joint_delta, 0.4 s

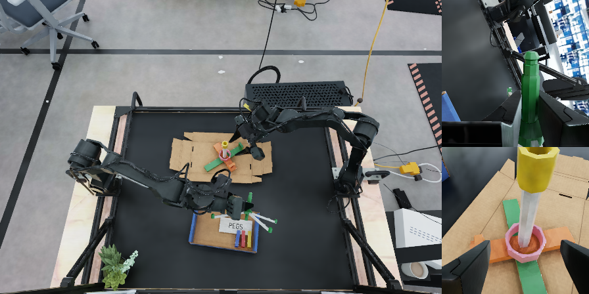R joints -32 108 60 -4 -42 -39, 139 -31 88, -31 76 -57, 93 37 -1, 57. L joints -17 103 67 17 -17 -73, -114 -65 210, 0 -95 -32, -38 -29 88, 12. Camera -294 19 1025, 42 0 -91, 1 -100 0

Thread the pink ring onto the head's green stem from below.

R502509498511500502501 L495503498511486741488
